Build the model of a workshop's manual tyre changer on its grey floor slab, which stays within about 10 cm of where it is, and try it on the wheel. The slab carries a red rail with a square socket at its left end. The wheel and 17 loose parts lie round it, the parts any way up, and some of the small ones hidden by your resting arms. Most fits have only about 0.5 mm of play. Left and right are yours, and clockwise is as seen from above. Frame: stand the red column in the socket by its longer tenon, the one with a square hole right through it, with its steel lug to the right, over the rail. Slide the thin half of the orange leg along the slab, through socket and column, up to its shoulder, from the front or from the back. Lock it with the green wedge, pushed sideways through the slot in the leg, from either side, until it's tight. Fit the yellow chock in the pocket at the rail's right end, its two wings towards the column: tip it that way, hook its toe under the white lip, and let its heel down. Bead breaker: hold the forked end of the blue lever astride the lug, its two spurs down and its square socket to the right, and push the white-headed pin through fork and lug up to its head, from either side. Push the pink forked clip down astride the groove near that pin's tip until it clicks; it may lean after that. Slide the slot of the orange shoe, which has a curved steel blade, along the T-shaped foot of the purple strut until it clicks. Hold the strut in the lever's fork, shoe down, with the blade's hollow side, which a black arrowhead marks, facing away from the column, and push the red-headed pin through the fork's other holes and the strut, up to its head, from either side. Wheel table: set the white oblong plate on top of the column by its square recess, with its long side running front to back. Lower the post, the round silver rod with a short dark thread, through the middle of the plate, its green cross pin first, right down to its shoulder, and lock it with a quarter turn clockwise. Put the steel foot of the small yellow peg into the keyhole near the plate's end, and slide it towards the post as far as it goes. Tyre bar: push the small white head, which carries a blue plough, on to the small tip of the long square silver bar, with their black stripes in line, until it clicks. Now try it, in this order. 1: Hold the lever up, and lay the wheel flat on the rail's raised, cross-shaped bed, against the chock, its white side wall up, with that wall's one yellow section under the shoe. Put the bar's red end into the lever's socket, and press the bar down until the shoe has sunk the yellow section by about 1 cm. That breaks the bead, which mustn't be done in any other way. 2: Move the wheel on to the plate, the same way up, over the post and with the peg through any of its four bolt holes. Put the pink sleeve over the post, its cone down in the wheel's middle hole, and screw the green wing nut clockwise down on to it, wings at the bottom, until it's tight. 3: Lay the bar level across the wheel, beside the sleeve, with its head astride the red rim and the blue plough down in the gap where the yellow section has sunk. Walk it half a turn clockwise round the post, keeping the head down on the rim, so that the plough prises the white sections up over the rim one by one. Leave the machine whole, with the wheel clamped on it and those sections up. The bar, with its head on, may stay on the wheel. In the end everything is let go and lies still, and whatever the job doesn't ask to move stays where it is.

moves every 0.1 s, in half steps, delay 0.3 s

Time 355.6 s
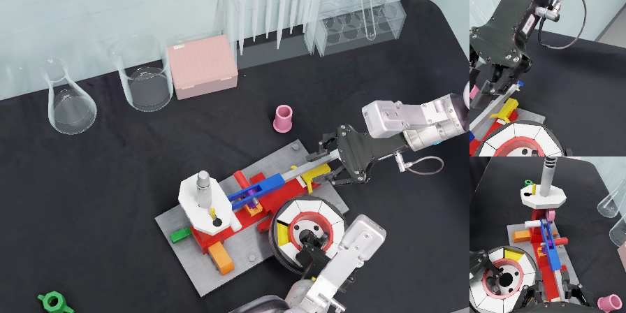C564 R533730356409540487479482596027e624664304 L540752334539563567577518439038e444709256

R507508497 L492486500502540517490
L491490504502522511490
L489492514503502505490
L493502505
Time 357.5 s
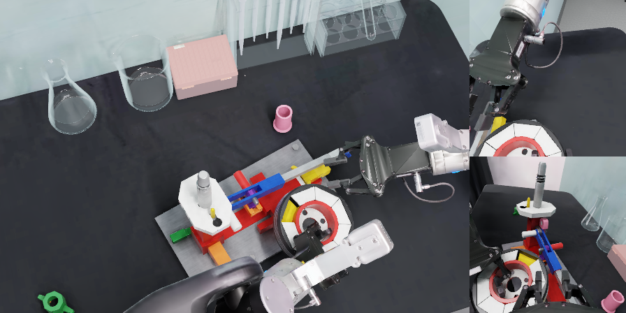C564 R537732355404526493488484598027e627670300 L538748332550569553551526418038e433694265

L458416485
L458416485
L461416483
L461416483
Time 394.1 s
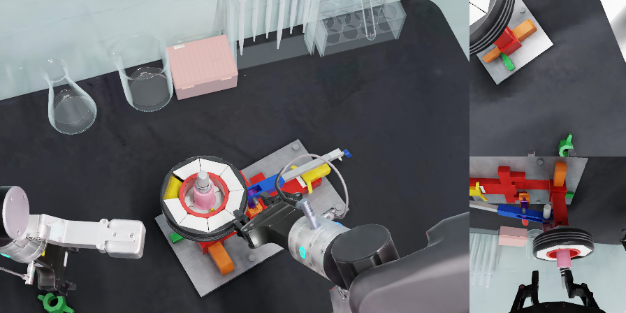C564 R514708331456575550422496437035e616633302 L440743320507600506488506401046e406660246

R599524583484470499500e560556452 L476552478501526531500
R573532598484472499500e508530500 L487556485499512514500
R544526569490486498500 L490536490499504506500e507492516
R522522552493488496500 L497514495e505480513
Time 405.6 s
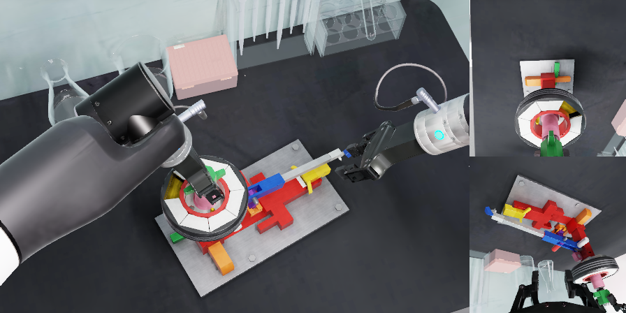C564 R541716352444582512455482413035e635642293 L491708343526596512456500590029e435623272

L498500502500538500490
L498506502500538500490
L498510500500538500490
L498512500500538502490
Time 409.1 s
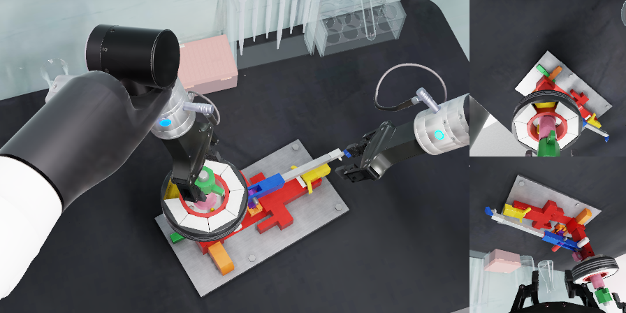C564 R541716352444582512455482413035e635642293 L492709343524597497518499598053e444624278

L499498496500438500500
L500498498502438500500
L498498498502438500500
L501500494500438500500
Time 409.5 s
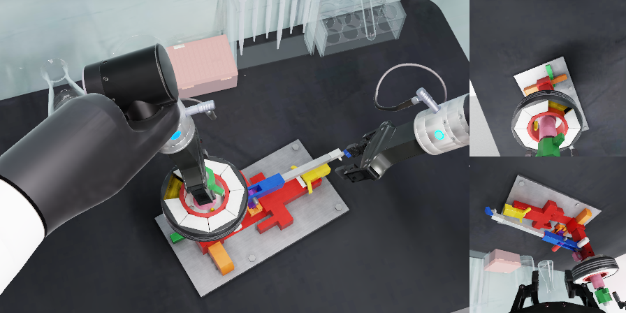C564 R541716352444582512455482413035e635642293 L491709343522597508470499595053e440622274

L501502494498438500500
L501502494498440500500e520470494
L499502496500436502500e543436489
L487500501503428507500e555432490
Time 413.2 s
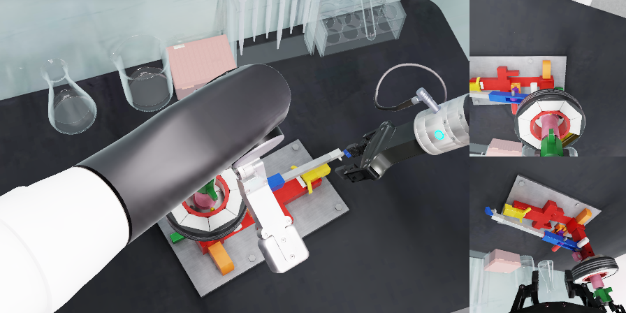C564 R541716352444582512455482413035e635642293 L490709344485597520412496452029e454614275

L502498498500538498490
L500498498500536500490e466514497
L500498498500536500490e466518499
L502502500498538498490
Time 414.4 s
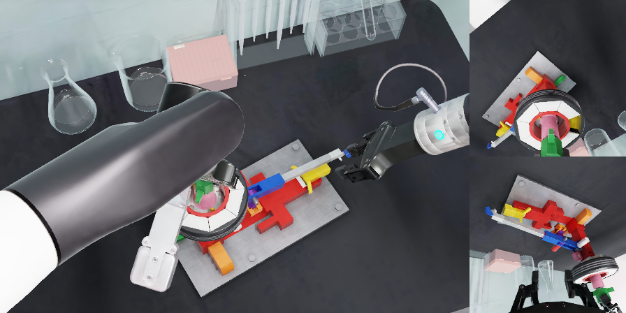C564 R541716352444582512455482413035e635642293 L491709343504597524405496531030e439620273

L500500500498536498490
L500500500498536498490e489516502
L502504500498536498490e500500500
L498502502500536500490
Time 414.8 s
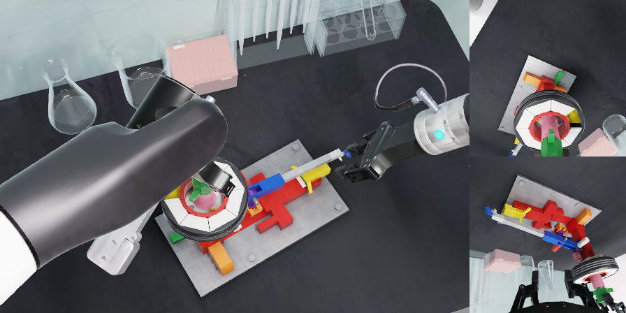C564 R541716352444582512455482413035e635642293 L491709343512597520420497560030e434627273

L500502502500536500490
L498502502500536500490e523464497
L498500502500536500490e529458498
L496496501500536502490
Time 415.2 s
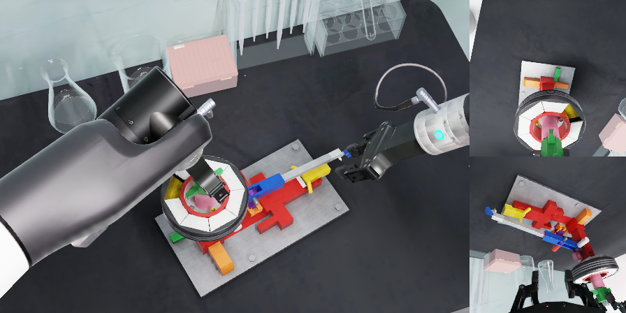C564 R541716352444582512455482413035e635642293 L491709343518597516440499580030e434627273

L498494502500536502490
L497494503502538502490
L499500506502538500490
L499502506502536500490
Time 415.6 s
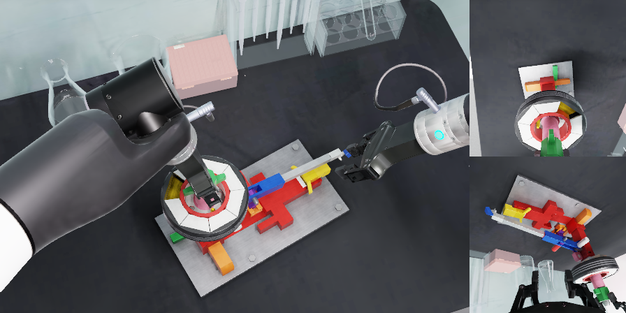C564 R541716352444582512455482413035e635642293 L491709342522597509464500593030e437622273

L499506506500536500490
L501504504500536500490
L499504504500536500490
L500502502500538500490
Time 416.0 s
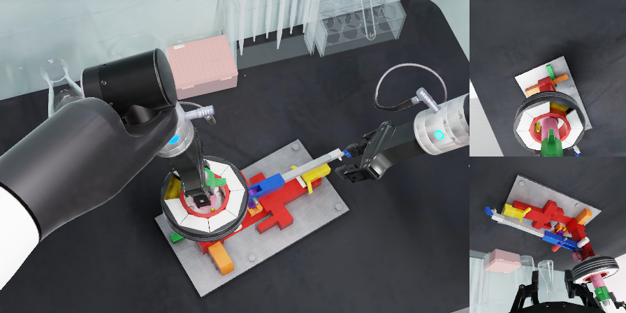C564 R541716352444582512455482413035e635642293 L491710342524597502493499600029e440622275

L500502502500538500490
L500502502500536500490
L499502504500536500490
L501502504500538500490
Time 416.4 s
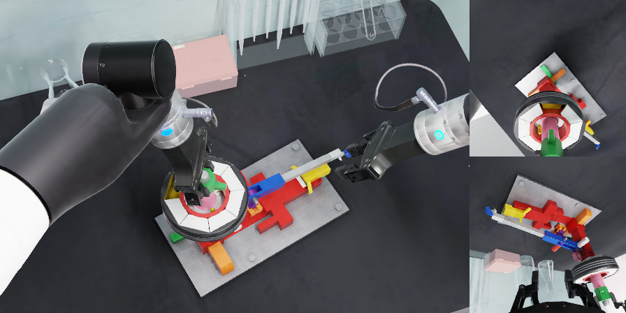C564 R541716352444582512455482413035e635642293 L491710342524597496518499598029e443624277

L502502502500538498490
L502502502500520498490
L501500504e512496503
Le510494502
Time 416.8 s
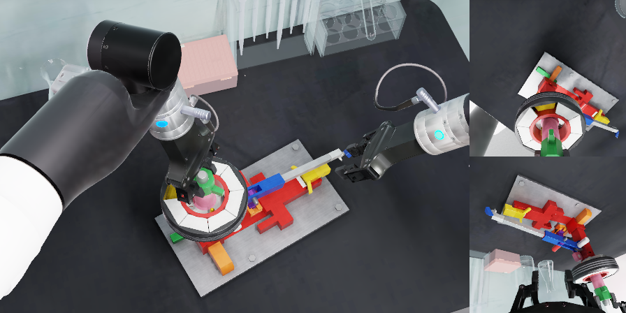C564 R541716352444582512455482413035e635642293 L491710342522597489545500590029e446626279

L499498504
L500500500
hold
hold
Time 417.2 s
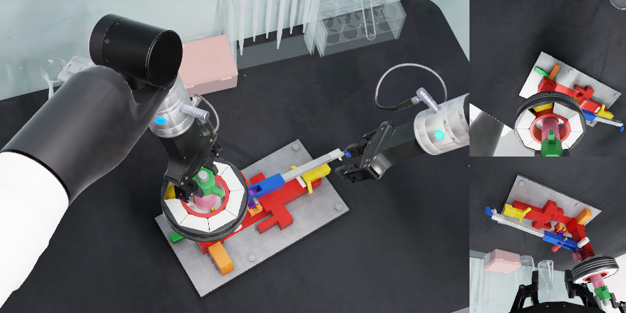C564 R541716352444582512455482413035e635642293 L491710342522597488549500587029e447626280

hold
hold
hold
hold
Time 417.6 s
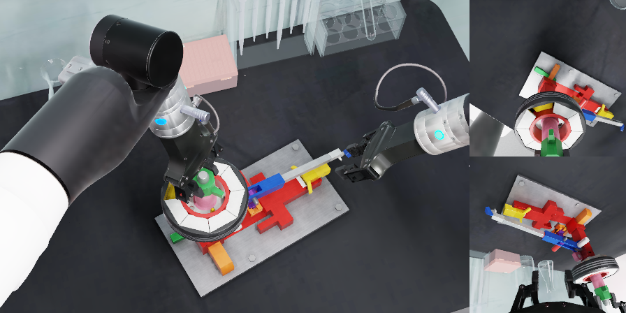C564 R541716352444582512455482413035e635642293 L491710342522597488549499587029e447626280

hold
L500500500500500500526
L500500500498500500526
L500500500498500500521
L502498500500500500505
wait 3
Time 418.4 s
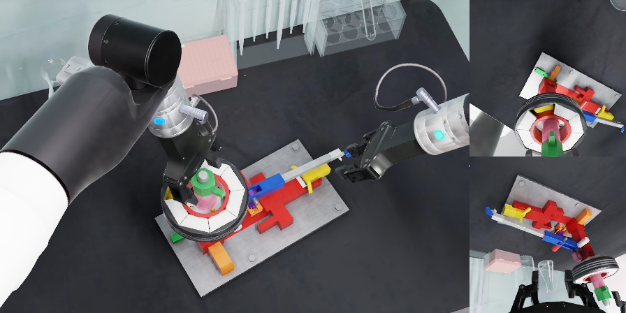C564 R541716352444582512455482413035e635642293 L490710342522597488549500587053e447626280

L502500502502474500500
L502500502504446501500
L495500497502438500500
L495498497500440500500
L495498497500440502500
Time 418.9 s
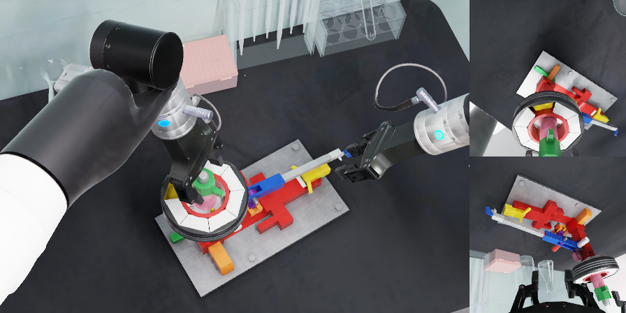C564 R541716352444582512455482413035e635642293 L492710343523597492536499593053e446625279

L496498499502438502500
L500498498502440500500
L501498496500440500500
L498498498500440500500
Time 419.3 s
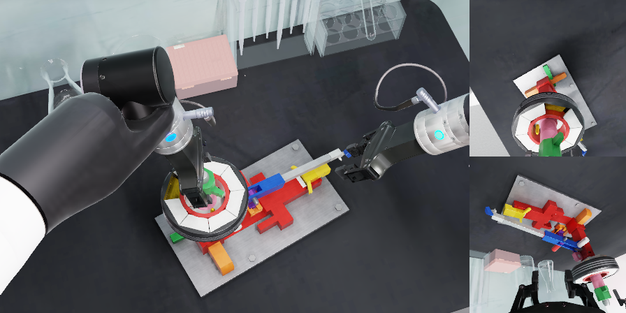C564 R541716352444582512455482413035e635642293 L491710343523597506484498599053e441621274

L501500496500440500500
L501500494500440500500
L503500495500442500500
L501502496500438500500e532456495
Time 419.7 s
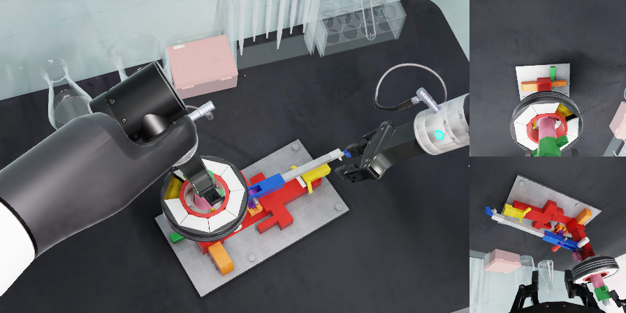C564 R541716352444582512455482413035e635642293 L491710343517597517441497580053e437622272

L497502497500434502500e553434493
L485498503500430508500e557438494
L485498503500430508500e549458498
L489498502503434507500
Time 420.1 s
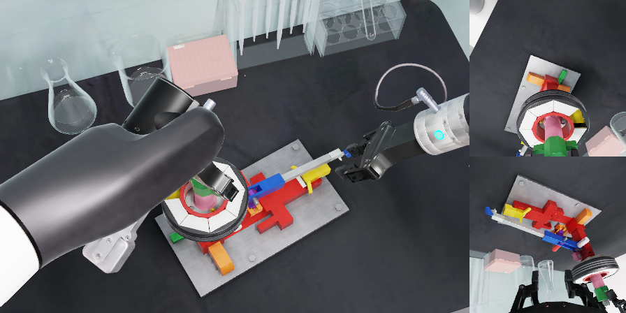C564 R541716352444582512455482413035e635642293 L493710343511597521413499549053e439620272

L494500501501438504500
L496500499501440504500e520504511
L495498503501440504500e511516517
L504502499500466498460
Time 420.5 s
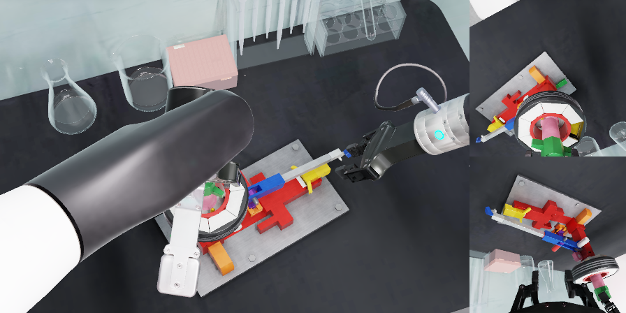C564 R541716352444582512455482413035e635642293 L491710343497597523400497500053e447613273

L503502503500494498460
L502500500500500500460
L500500500500500500471
L500500500500500500471
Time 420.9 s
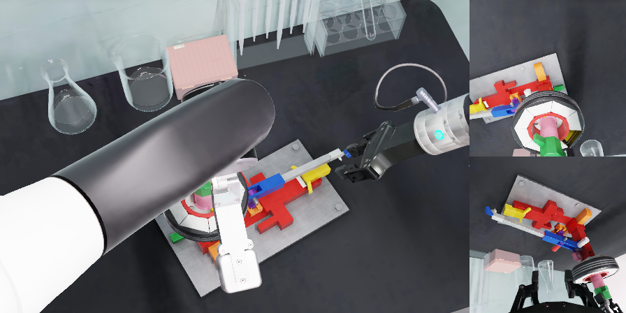C564 R541716352444582512455482413035e635642293 L490710343489597522404495474030e450614274

L500500500500500500471
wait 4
L500500500500516500490
L500502500500532500490
L500504498498536498490
L501504496498536498490e468518497
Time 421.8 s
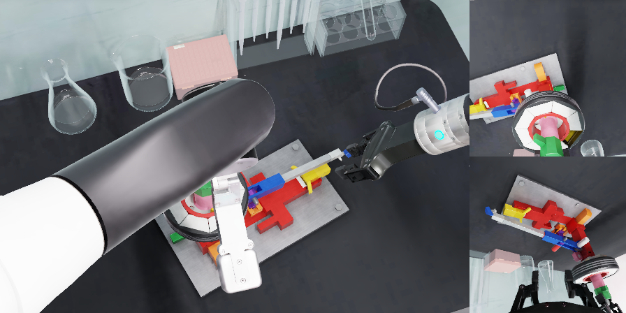C564 R541716352444582512455482413035e635642293 L490710343490597523402495479030e449615274

L501504496498536500490e467522499
L503506497498536498490
L503504497498536498490
L501504496498536500490
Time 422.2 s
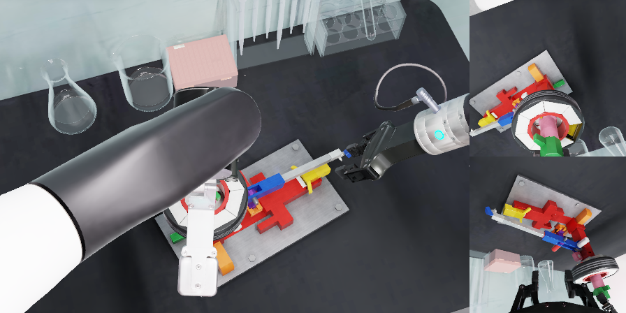C564 R541716352444582512455482413035e635642293 L490710344497597524400495507030e444617273

L501502496498536500490
L501502496498536498490
L501502496498536498490
L501502496497534497490
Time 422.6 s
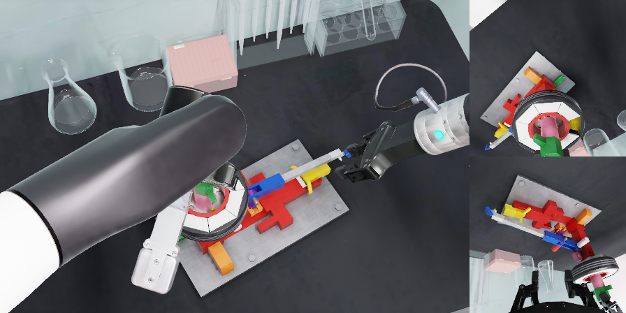C564 R541716352444582512455482413035e635642293 L491710343504597524406495534030e439621273

L501502496497534497490
L502504498498534498490e492512500
L502504498498536498490e500498498
L498502498498536500490
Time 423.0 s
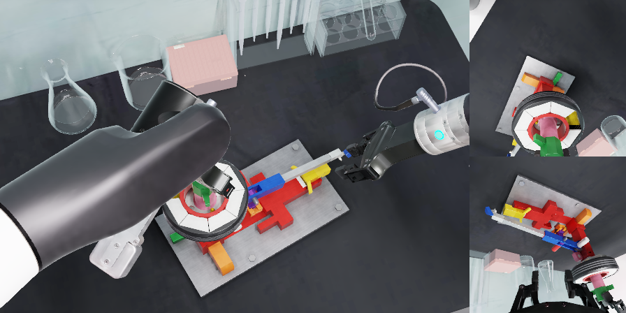C564 R541716352444582512455482413035e635642293 L491710343510597522419495559030e434626273

L500500498498534500490
L500500500500500500490
L500500500500500500490
L500500500500510500490
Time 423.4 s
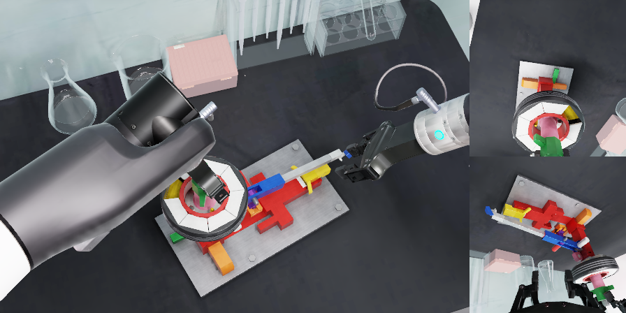C564 R541716352444582512455482413035e635642293 L491710343516597517438496578030e433628273

hold
hold
hold
R498504502490510500486 L500500500500500500514
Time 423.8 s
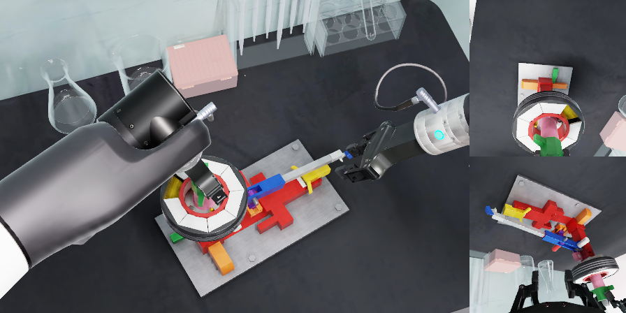C564 R541716352444582512455482413035e635642293 L491710343516597517438496578030e433628273

R495510503480522500486 L500500500500500500510
R487522512470536496491 L498492498500500500508
R483530515460546493500 L499482496e517456487
R478534516461548492500 L493462492e521436478
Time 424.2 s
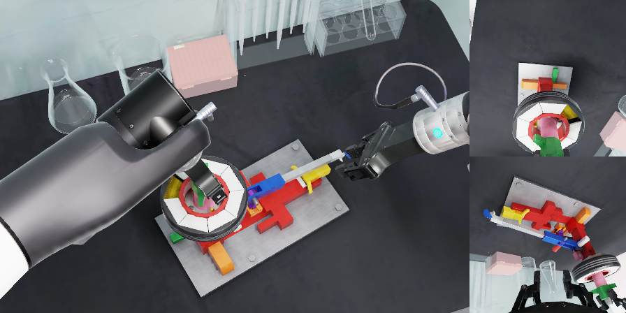C564 R541717353445583510448475418023e632641295 L491710343516597517438496578038e433627273

R482536519466550488500 L483444492
R484536515468552485500 L479448502501496496500
R484534515470554485500 L473460511498492489500e499470477
R484530515472554486500 L457478528494480472500e480494479
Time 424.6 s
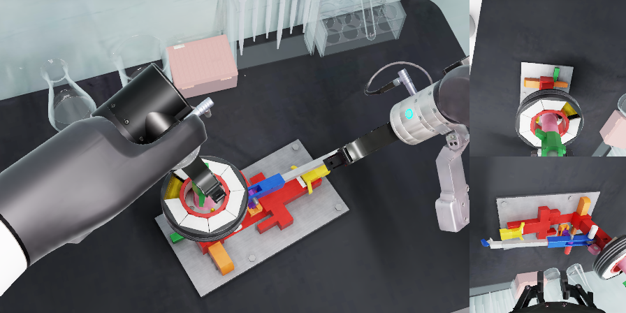C564 R537722356451587506425461447022e625640301 L491705342517597517438497578039e435621270

R486528515473554484500 L446490540493470458500
R486526515475554484500e454512525 L440508542490464451500
R487528514474556486500e460524522 L443516539488464450500
R484528509473558490500 L447518538488466450500
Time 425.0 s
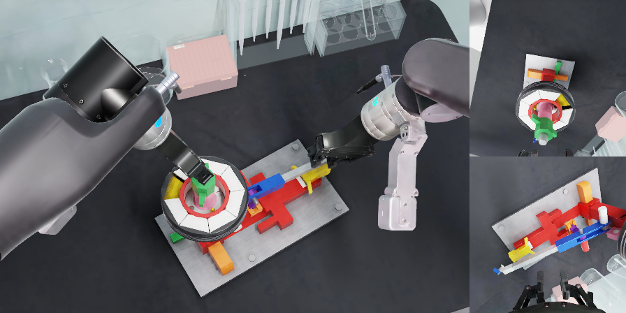C564 R533729359463593502407463498022e612638308 L484697346534593517430513570039e431620266

R486528509476556489500 L447518538490466451500
R486528509476556487500 L452516535490466451500
R486528509476558489500 L456514531489466448500
R484528509478558489500 L469512520490472459500
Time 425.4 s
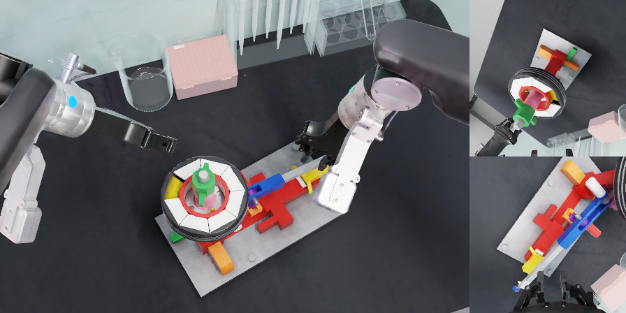C564 R531734361472596498413475543022e603641312 L474699354561576522426545550039e422631265

R486532507478558489500 L479512512492478470500
R483536502483540494500 L493504505497488485500
R485542503491522496500 L494506501
R492528500497510497500
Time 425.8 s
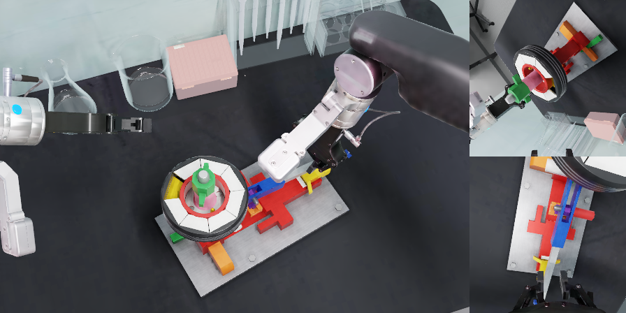C564 R528740363478597493440493579022e594645315 L468700359576557531435569532039e418640264

R497510497
hold
hold
hold
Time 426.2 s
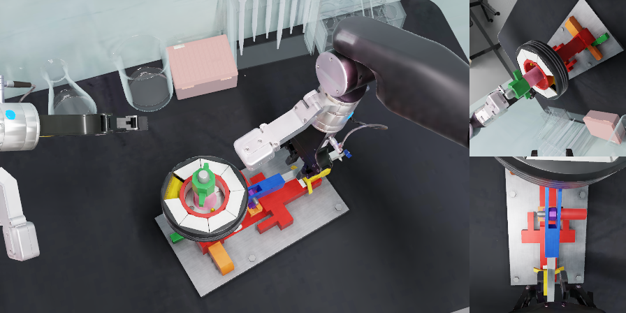C564 R526745363479597491447497585022e590650316 L468701359576556533435570531039e417642263

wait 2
R498510500
R496520499498500500500
R495524497
R495522495
R497516497
R498516498
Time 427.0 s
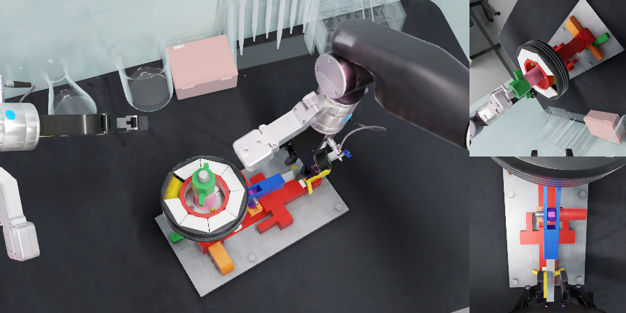C564 R526748363479597490448497585022e589651316 L468701359576556533435570531039e417642263

R498516498
R497518495
R498514498
R500508498498500500479
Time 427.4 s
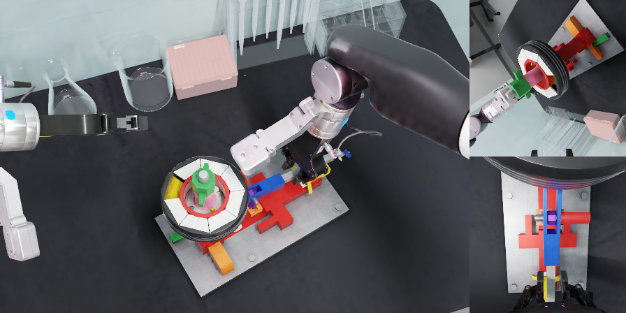C564 R525750363479597490448497585022e588653316 L468701359576556533435570531039e417642263

R500504500498500500479
R500502500500500500490
R498502500500498500491
R498502498500498500491
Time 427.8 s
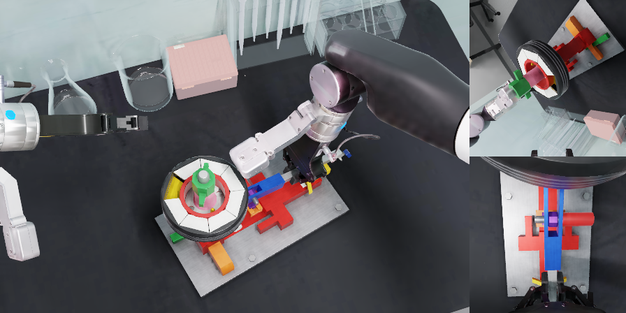C564 R525752363479597489448498585011e587654317 L468701359576556533435570531039e417642263

R500502498500500500491
hold
hold
hold
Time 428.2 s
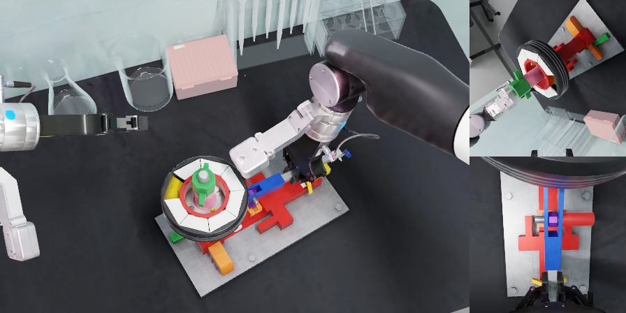C564 R525752363479597490448498585011e587654317 L468701359576556533435570531039e417642263

hold
R511504506
R523508515
R524508513
R531508517
R538510523
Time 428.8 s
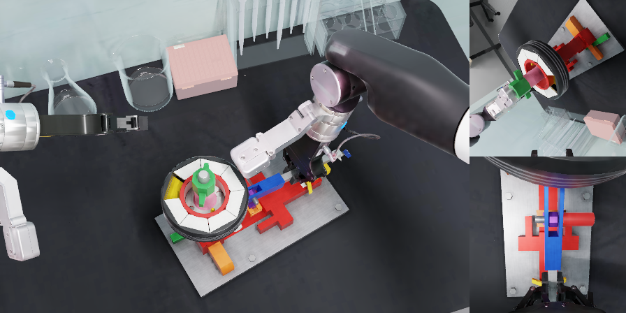C564 R525752363478597489447498585011e587654317 L468701359576556533435570531039e417642263

R544512526503504497491
R539510521503504495491
R520506511
R515506507
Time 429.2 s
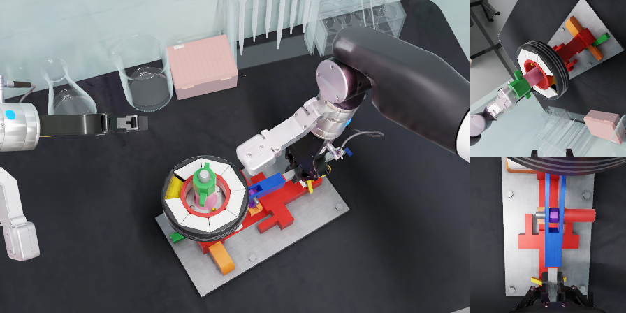C564 R527753365477597489447498585011e588655317 L468701359576556533435570531039e417642263

R516508510
R518508510
R520508511
R513504505
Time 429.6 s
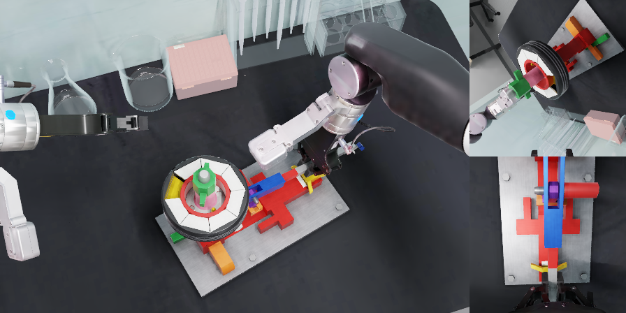C564 R531754367478597490448497585011e589656317 L468701359576556533435570531039e417642263

R507500504
R506500501
R504500501
hold
